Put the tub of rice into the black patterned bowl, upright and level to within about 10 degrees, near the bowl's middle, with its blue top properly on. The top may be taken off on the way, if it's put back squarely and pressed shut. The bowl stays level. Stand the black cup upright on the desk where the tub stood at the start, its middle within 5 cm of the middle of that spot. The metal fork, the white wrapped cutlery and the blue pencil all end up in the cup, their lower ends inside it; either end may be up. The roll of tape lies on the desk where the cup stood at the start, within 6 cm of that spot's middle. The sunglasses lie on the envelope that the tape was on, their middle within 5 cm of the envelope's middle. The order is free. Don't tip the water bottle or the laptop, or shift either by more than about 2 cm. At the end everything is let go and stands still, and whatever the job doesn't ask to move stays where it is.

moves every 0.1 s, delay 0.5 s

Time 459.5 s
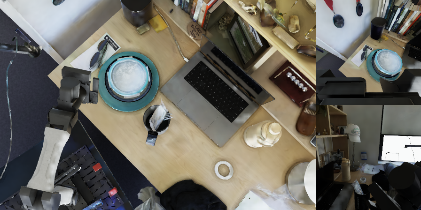C581 R434809315516570570598498480073

hold
hold
hold
hold
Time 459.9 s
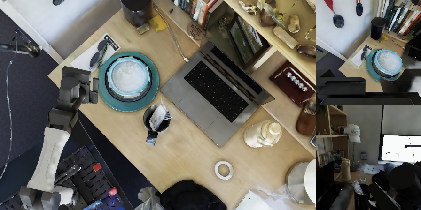C581 R434809315516570570598498480073

hold
hold
hold
hold
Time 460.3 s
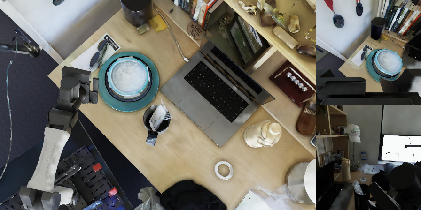C581 R434809315516570570598498480073

done
